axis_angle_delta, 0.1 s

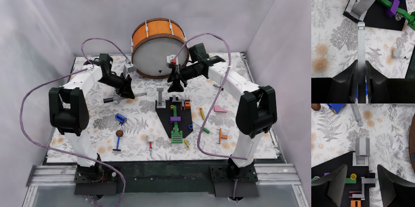R 376 -28 180, 2 86 -50, 100 -2 0, 52. L 353 151 129, 2 -79 -61, -83 -36 44, 12. Camera -126 23 853, 51 2 -86, 0 -100 -2

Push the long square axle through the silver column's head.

right position: 0.0 0.0 0.0; rotation: 0.72 0.06 0.69 0.1; gripper: 5.2
left position: 1.4 -1.4 1.6; rotation: -0.20 -0.77 -0.60 17.5; gripper: 0.0
